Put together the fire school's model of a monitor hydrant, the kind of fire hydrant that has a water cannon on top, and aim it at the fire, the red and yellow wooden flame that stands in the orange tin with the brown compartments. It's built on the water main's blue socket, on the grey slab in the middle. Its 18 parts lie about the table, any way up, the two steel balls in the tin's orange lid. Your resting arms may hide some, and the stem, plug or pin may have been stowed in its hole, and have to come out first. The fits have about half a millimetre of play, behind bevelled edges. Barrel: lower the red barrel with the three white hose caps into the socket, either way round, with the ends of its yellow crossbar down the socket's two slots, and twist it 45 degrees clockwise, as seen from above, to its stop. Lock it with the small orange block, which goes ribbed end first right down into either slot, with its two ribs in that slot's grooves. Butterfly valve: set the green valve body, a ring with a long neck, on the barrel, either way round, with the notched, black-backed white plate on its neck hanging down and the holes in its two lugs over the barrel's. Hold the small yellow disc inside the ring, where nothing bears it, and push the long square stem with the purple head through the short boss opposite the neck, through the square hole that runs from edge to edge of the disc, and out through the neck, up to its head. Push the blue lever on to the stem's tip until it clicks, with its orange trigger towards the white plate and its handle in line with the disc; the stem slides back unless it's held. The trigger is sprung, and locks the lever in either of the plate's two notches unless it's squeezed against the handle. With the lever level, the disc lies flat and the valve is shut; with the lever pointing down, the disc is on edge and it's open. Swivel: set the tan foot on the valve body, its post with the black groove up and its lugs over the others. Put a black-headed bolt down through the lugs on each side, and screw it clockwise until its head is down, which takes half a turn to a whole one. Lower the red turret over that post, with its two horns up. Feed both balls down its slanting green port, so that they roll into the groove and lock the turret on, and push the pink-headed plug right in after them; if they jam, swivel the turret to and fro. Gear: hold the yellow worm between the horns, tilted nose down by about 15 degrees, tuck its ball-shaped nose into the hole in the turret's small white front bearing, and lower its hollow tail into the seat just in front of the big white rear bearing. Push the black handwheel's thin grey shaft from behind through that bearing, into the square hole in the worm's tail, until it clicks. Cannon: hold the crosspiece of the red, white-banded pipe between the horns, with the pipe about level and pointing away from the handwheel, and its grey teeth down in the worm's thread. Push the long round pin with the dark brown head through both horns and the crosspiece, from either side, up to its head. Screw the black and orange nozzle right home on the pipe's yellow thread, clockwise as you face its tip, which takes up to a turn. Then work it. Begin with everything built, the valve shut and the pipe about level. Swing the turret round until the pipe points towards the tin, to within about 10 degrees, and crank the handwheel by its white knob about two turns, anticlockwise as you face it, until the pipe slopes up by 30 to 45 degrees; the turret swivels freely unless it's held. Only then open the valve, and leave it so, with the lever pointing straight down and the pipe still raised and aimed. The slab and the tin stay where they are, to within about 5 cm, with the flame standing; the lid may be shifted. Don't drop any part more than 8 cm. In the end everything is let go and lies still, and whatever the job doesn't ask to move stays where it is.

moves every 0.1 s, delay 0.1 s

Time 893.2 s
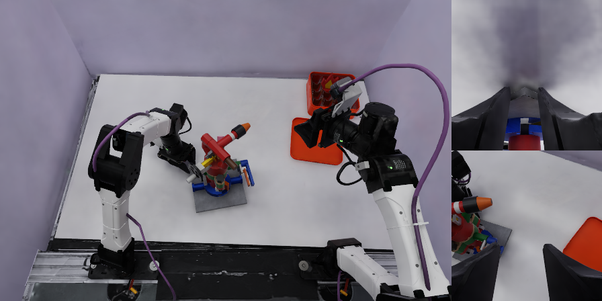C559 R552658367444532576582516555045 L469742375511599496550498587029

L530496474494505494500
L530496474494505493500
L530496474493505493500
L530496474493505492500
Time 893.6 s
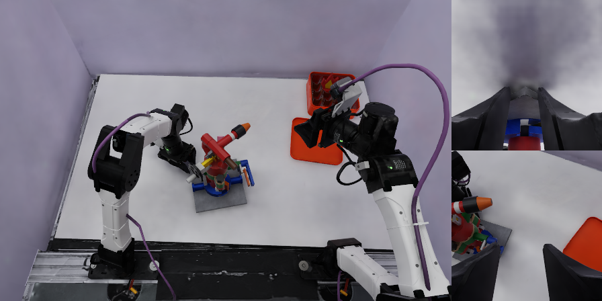C559 R552658367444532576582516555045 L469742375509600498550498587029

L530496474493505492500
L530496474493506492500
L530496474493506492500
L530496474493505492500
L530496474493505492500
L530496474493506492500
L530496474493506492500
L530496474493505492500
L530496474493505492500
L530496474493505492500
L530496474493506492500
L500500500500500500500
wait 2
L502500499
L503500498
L502500499
L502500499
L502500499
L502500499
L496492503
L490485507
L486481508500507496500
L484477508500514492500
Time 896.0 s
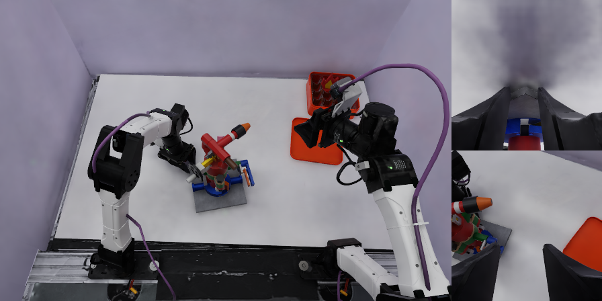C559 R552658367444532576582516555045 L469741375509600497550498587029

L485481506502519490500
L488483505503523488500
L492486502505525487500
L495486502507527486500
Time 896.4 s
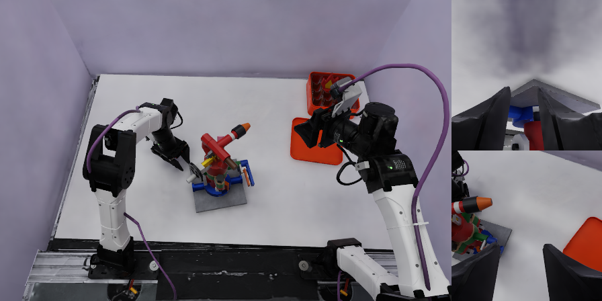C559 R552658367444532576582516555045 L465738375517598493561495579029

L495488502509527486500
L495489502510527485500
L495490501511527485500
L495491499512527485500
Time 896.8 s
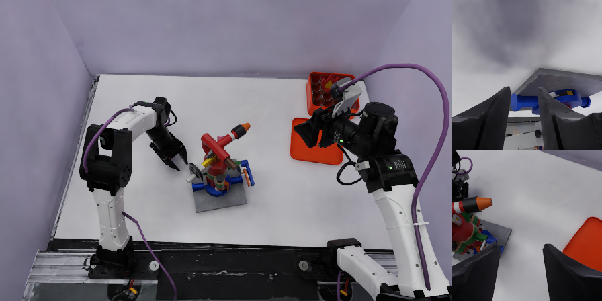C559 R552658367444532576582516555045 L464736374528596491576483562029

L496492498513527485500
L497492499515527484500
L498491501517527484500
L498490502519526483500
